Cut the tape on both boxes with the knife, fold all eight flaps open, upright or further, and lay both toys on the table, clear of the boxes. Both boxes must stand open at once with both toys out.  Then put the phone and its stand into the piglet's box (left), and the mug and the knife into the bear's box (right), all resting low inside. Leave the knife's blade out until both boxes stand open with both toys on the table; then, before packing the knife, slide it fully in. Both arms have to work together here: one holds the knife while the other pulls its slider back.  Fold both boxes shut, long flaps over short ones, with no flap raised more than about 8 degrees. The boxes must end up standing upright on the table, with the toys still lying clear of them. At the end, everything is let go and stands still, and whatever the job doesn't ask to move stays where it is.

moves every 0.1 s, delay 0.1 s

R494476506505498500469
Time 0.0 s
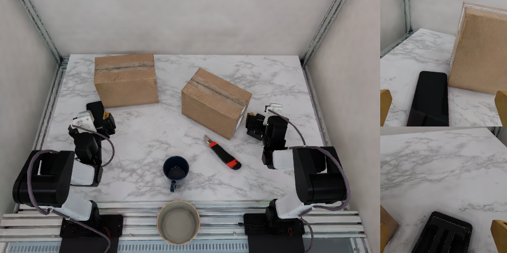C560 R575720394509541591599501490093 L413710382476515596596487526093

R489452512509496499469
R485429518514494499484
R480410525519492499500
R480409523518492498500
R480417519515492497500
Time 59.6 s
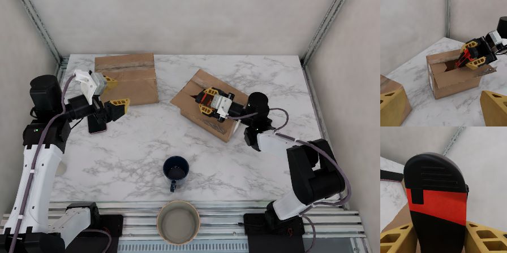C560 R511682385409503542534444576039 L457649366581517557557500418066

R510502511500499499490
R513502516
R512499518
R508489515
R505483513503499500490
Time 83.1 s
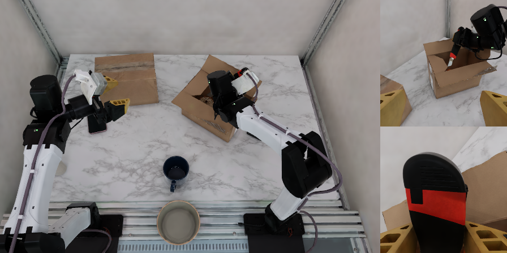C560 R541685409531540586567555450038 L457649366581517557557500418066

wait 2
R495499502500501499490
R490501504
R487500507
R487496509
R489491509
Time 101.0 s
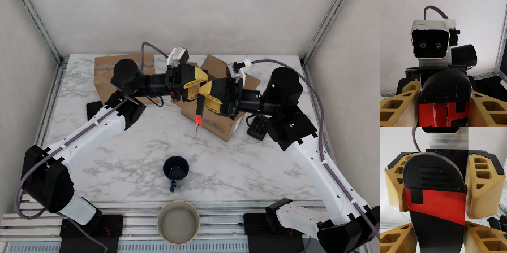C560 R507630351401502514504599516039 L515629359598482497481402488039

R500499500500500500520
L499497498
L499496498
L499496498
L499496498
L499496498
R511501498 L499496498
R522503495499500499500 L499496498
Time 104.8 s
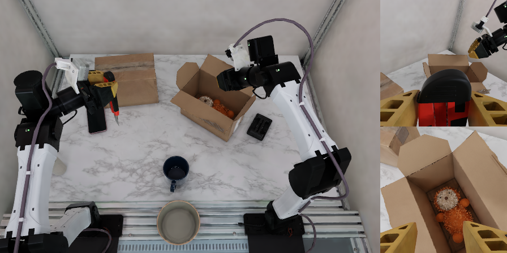C560 R530669395456573552584513553041 L450640368575510565566484426039

R514532498495488470500 L482522494506496515490
R515531497494488470500 L492515499502499509490
R516531496494487471500 L499511503498501504490
R516530495493487471500 L500510505496501501490
R517529493492487472500 L500509505495501500490
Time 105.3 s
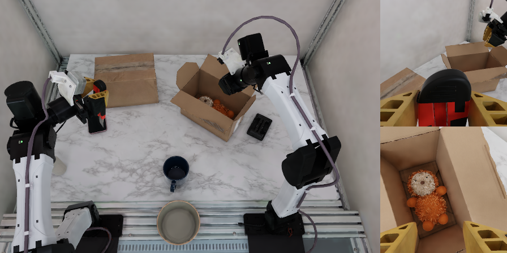C560 R534677398474584548576487563041 L444643365569514571571504430039

R515525493492487474500 L500508505495501499490
R513522492492489478500 L500508504495501499490
R511520492492491480500 L500507505495501499490
R510519492492491481500 L500507505495501498490
R510519492491491482500 L500507504495501498490
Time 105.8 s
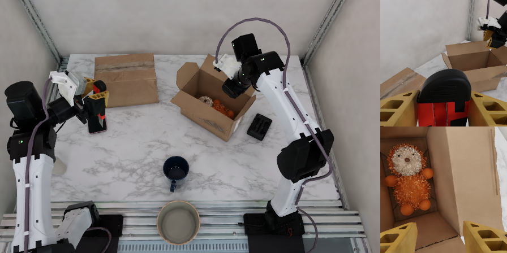C560 R539682398489589544563472573041 L444644365569514571571505430039

R509519492491492483500 L500507505495501498490
R508516493493495488500 L500507505495501498490
R505513493494498493500 L500507505495501498490
R504511493495499495500 L500507505494501498490
R503511493494500496500 L500507505495501498490
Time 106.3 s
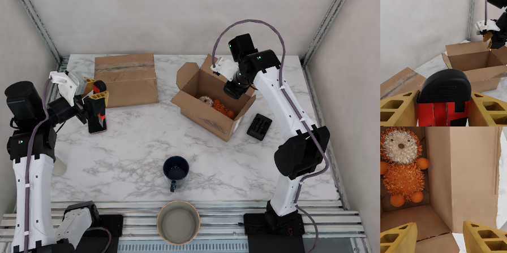C560 R541683398496591542555467577041 L444644365569515571571505430039

R503511493494500496500 L500507504495501498490
R503511493494500496500 L500505503496501499490
R503511493494500496500 L500505503496501499490
R503511493494500496500 L500505503496501499490
R503510494495500496500 L500505503496501499490
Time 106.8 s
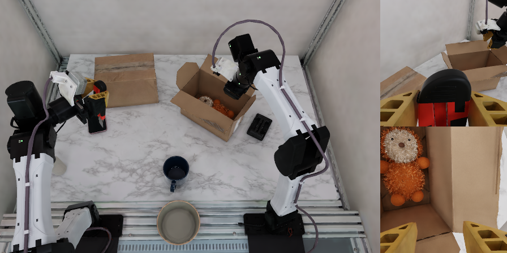C560 R541684398496591541555467577041 L444644366569515571571504430039

R502508495496500497500 L500504503496501499490
R500504497 L500503503497501499490
R500502498
R499502498
R499502499
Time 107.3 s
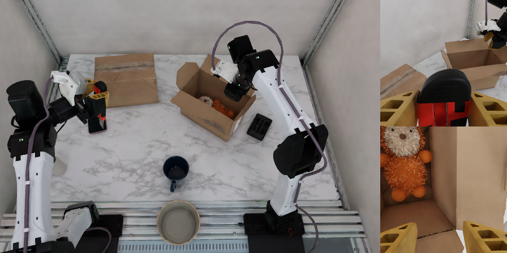C560 R542686397498592538554469578041 L444646366569516570571502430039

R499501499
R499502499
R499502499 L501498500
R499501499 L501496499
R499502499 L501495498
R499502499 L501496498
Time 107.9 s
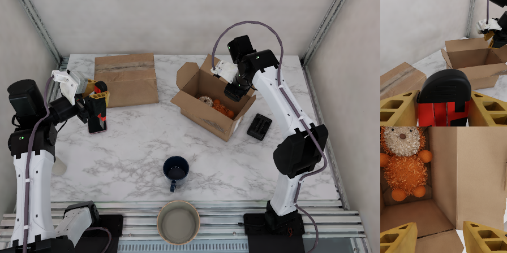C560 R542686397499592538554469578041 L444647367569517570571500430039

R499501499 L501496498
R499502499 L501497499
R499501499 L501496499
R499502499 L501496499
R499502499 L501496499
R499501499 L501497499
R499501499 L501497499
R499502499 L501497499
R499502499 L501497499
R498514500498502495500 L501497499
R497528502497505490500 L501497499
R496538502495506488500 L501498499
R498543502495508487500 L501498499
R502543500495508490500 L501499499
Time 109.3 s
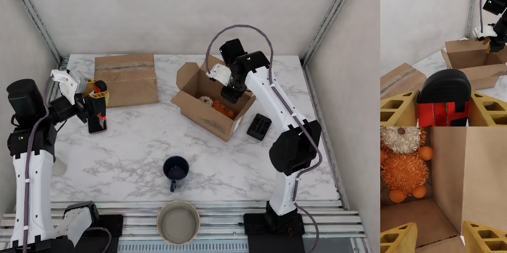C560 R540692397507593535552466578041 L444646367569517570571501430039

R504541500495508492500
R504539501495507494500 L501499499
R503539501495507494500 L501499499
R504540499495506494500
R505537497495505494500
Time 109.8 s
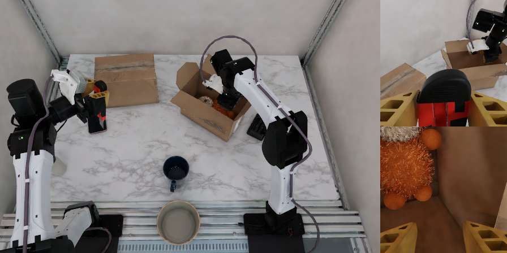C560 R542705397518595527554468578041 L444646367569517570571501430039

R504529497497504495500
R503525498500503496500
R502522498502503497500
R501519498502503498500
R500515500503503498500
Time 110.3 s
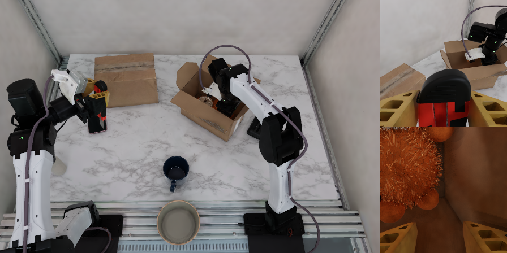C560 R544714396524595522554468578041 L444646367570517570571501429039

R500512501504503499500
R501514500504502499500
R501514498503502499500
R502510498502502499500
R502505498501502500500
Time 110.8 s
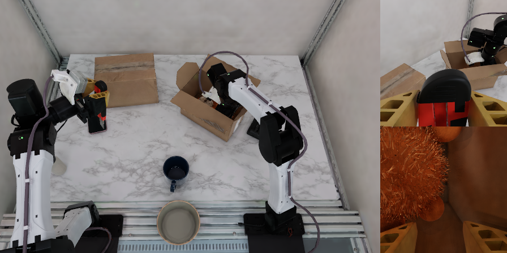C560 R544719396525594524554466577041 L444646367570517570571501429039

R502504498
R502504497
R502504497
R502504497
R502504497
R502502497
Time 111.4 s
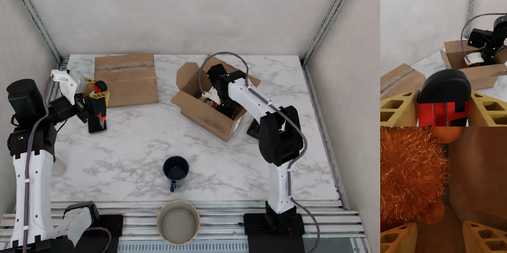C560 R544720396525594524554466577041 L444646367570517570571501429039

hold
R501498500
R500497501
R501497500
R501497500
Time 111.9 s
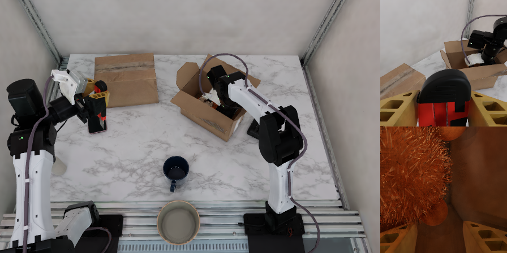C560 R544721396525594523555466577041 L444646367570517570571501429039

R501497500
R501497500
R501497500
R501497500
R501497500
R501497500
R501498500
R501498500
R500498500
R500497500
R500497500
R500497500
R500497500
R500497500
R500504502
R500510504
R501514504
R502515505
R502517505
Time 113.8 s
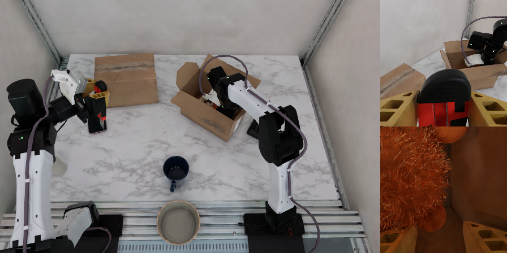C560 R544723396525594524555466576041 L444646367570517570571501429039

R502518505
R502516505
R501517505
R501518506
R501519506
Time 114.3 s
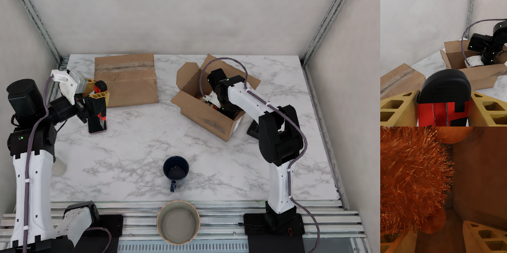C560 R545725396526593524555465576041 L444646367570517570571501429039

R499515505
R497512504
R497512504
R497512504
R497512504
R497512504
R497512504
R497511503
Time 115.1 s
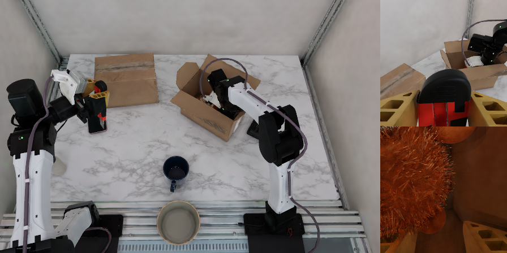C560 R545725396526593525555465575041 L444646367570517570571501429039

R498511502
R498511503
R497513502
R496516502
R496518502
R496521503
R496520503
R496520503
R496520503
R497520503
R497520503
R497520503
R496520503
R496520502
R496520503499499500460
R497520503499499500460
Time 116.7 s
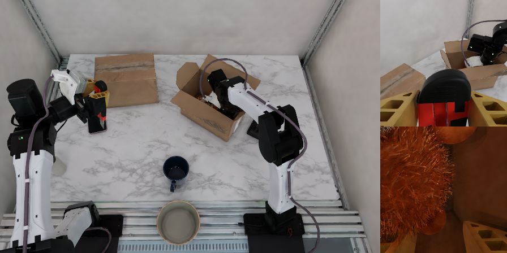C560 R545726396526593525555464575029 L444646367570517570571501429039

R497517502498500500483
R495517495495499502500
R496516491494499502500
R497516490493499502500
R497516490493499501500
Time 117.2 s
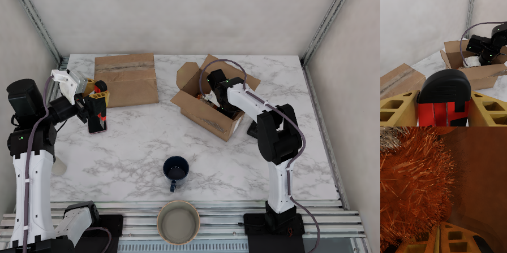C560 R545727400527592530555460573000 L444646367570517570571501429039

R497515490493499501500
R497515490493499501500
R497515490493499501500
R497515490493499501500
R497515490493499501500
R497515490493499501500
R497515489493499501500
R497515489493499501540
R497515489493499501540
R495516488492499502526
R496517489492499502500
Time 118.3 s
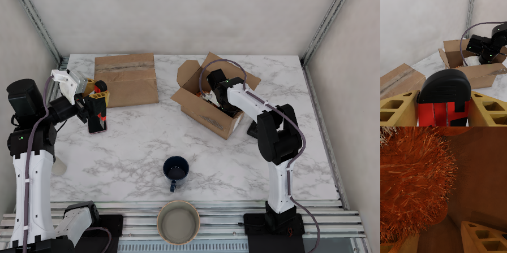C560 R545726400528591530555459573038 L444646367570517570571501429039

R497516489493499502500
R497516489493499502500
R497516489493499502500
R497516489493499501500
R497516489493499501500
R497506488493499501500
R497497486493499501500
R497490485493499501500
R496484485493499502500
R495477484493499502500
R495472483494499502500
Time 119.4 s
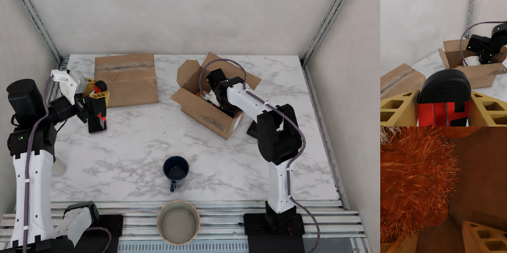C560 R545726399527592529555461574039 L444646367570517570571501429039

R497477486495500501500
R499483489496500501500
R499485490497500501500
R499485491497500502500
R499485491497500502500
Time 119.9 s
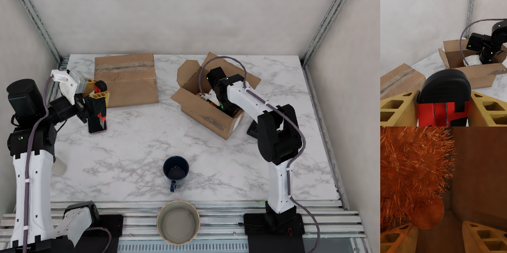C560 R544724398527593527555463575039 L444646367570517570571501429039

R499485491
R499485492
R499485492
R500486493
R500487493
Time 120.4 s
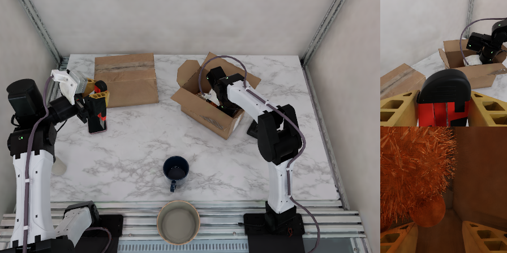C560 R544724398526593526555464576039 L444646367570517570571501429039

R500487493
R500487494
R500487494
R500487494
R500487494
R500487494
R500487494
R500487494
R500488495
R500489496
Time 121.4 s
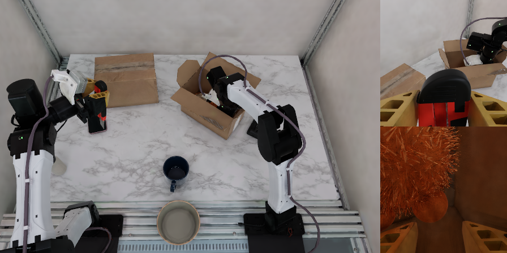C560 R544723397526594524555466576039 L444646367570517570571501429039

R500491498
R500494499
R500497500
hold
R500498500
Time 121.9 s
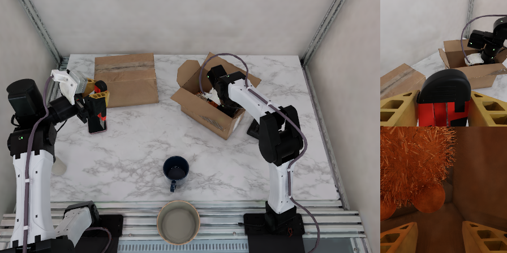C560 R544721396525594524555466576039 L444646367570517570571501429039

R500498500
R500498500
hold
R501504501
R502510502501500500500
R503515502
R504519502
R504523501
R504522502
R503519503
R504519504
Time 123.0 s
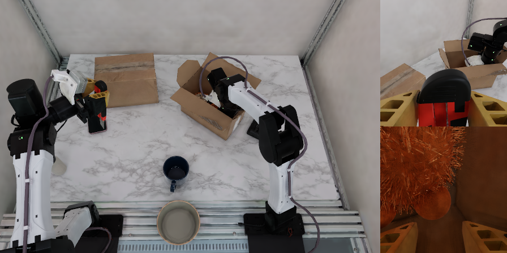C560 R545724395525594523555466576039 L444646367570517570571501429039

R504520504
R505520504
R503516503
R501512502
R500512501
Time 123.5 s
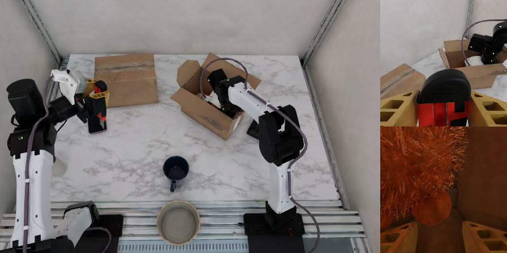C560 R545725396525594524555466576039 L444646367570517570571501429039

R500512502
R500512502
R501512502
R501512502
R501512502
R500512502
R500512502
R500512501
R501512501
R501512501
R500512501
R500511502
R501512501
R500511501
R500511501
R501511501
R501511501
R501511501
R500511501
R500511501
R500510502
R500509502
R500509501
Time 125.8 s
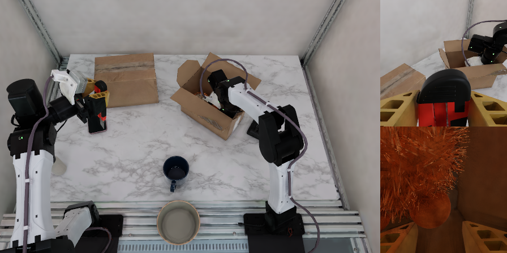C560 R545726396525594524555466576039 L444646367570517570571501429039

R501509501
R501513501499498499500
R502517500498498498500
R502519500498498498500
R502517500498498498500
R502516499498498498500
R501510500498499499500
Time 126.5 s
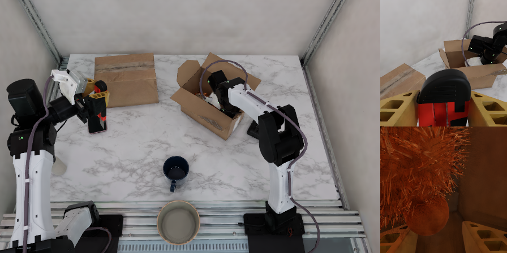C560 R545727396525594525555465576039 L444646367570517570571501429039

R501504501499500499500
R501504501
R501504501
R500504501
R500504502
R500504502
R500504502
R500504502
R500504502
R500504502
R500504502
R500504502
R500504501
R500504501
R501504501
R501503501
R500504501
R501503501
R501503501
R501503500
R501503501
R501503501
R501503500
R501503501
R501504501
R501503500
R500502501500500500461
R500501502501500500461
R500501502500500500483
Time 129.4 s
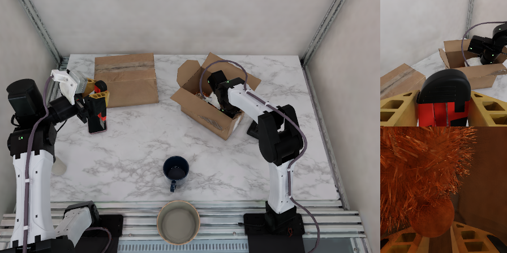C560 R545727396525594525555465576009 L444646367570517570571501429039

hold
hold
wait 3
R500502500
hold
hold
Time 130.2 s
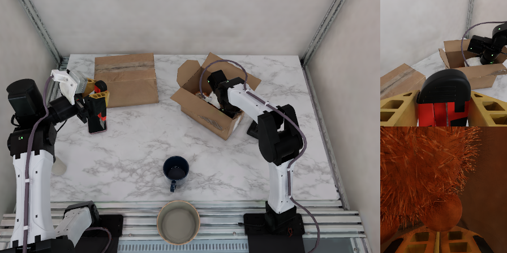C560 R545727396525594525555465576000 L444646367570517570571501429039

R500501500500500500540
R500501500500500500540
R501501500500500500525
hold
hold
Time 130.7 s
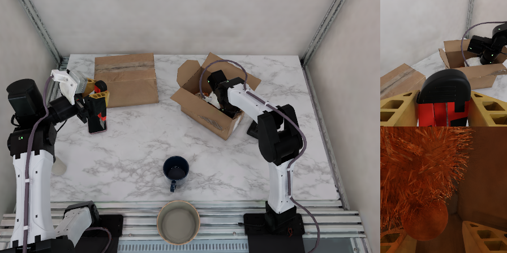C560 R545727396525594525555465576039 L444646367570517570571501429039

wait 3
R499491497
R496481495
R496474495500500499500
R496470494
R500479493
R501488492498500499500
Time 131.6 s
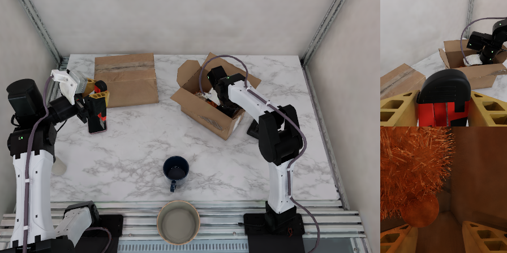C560 R544723398524593526555465576039 L444646367570517570571501429039

R501492492
R501492493
R500492494
R500491494
R499492494
R499492494
R499492494
R500491495
R500491495
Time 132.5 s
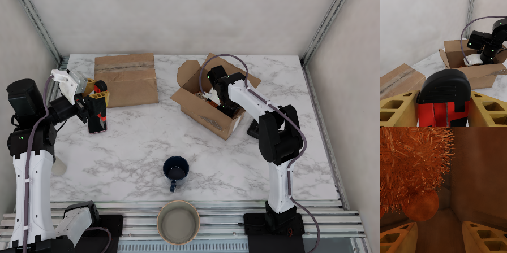C560 R544722397525594525555465576039 L444646367570517570571501429039

R500492496
R499492496
R499492497
R499492497
R499492497
R499492497
R499492497
R499492497
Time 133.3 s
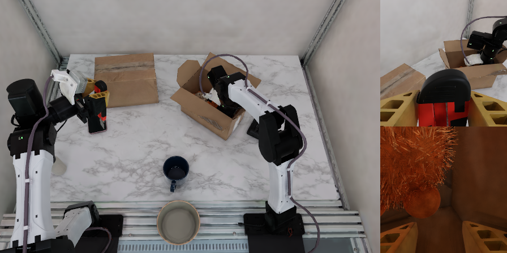C560 R544722397525594524555466576039 L444646367570517570571501429039

R499492498
R499492498
R499492498
R499492498
R499492498
R499492498
R499492498
R499492498
R498493499
R498493500
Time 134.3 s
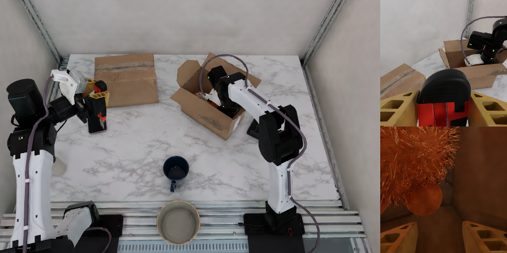C560 R545722396525594523555466577039 L444646367570517570571501429039

R498493500
R498493500
R498499502
R497506504
R498510505
R498513505
R500517505
R502520504
R503521503
R503522502
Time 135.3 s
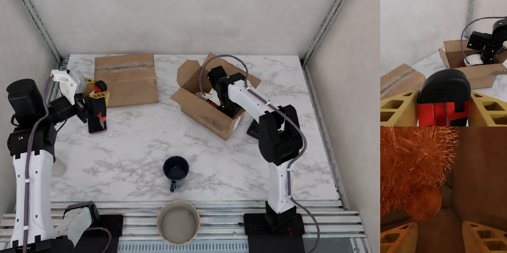C560 R544723397525594524555466576039 L444646367570517570571501429039

R502522503
R503523502
R501519500
R500516499
R500515499
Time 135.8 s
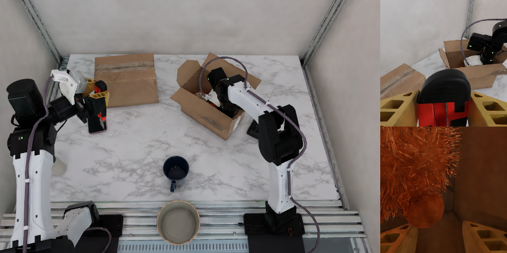C560 R544724397524594525555465576039 L444646367570517570571501429039

R501515499
R502515499
R502515499
R502515499
R502515499
R502515500
R501514500
R500511500
R500511500
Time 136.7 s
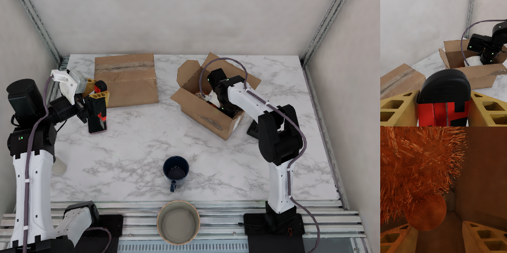C560 R544725397525594525555465576039 L444646367570517570571501429039

R501511500
R501511500
R501511500
R501511499
R501511500
R501511500
R501511500
R501511500
R501511500
R501510499
R501507499
R500502500
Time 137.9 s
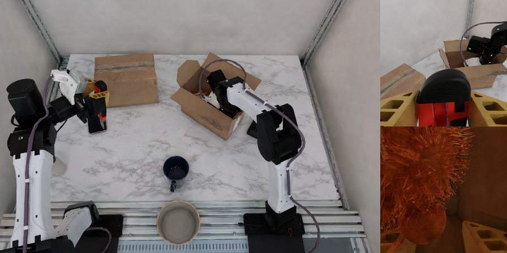C560 R544728397525594524555466576039 L444646367570517570571501429039

hold
R499500502500500500460
R500500502501500500460
R500500502501500500483
R500499502
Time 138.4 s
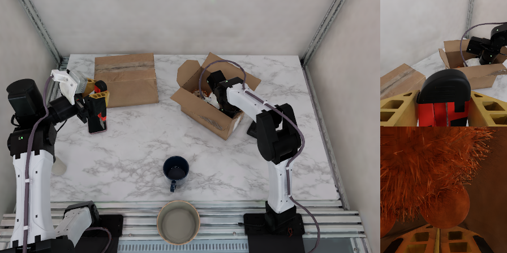C560 R544728397525594524555466576000 L444646367570517570571501429039

hold
hold
R500500500500500500540
R500500500500500500540
R500500500500500500525
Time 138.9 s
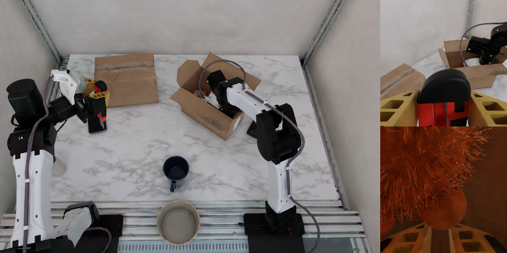C560 R544728397525594525555465576027 L444646367570517570571501429039

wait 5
R499492498
R498484496
R498479495
R498474496
R498468495501501499500
R498464496
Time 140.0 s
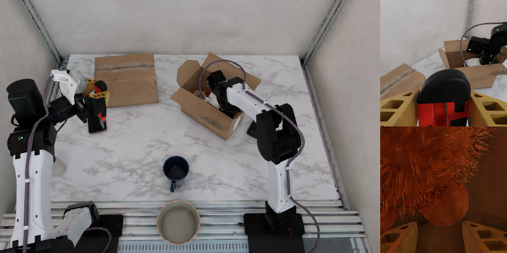C560 R544728396526594523555466577039 L444646367570517570571501429039

R498470498
R501477499502501501500
R501479499
R501479500
R500479500
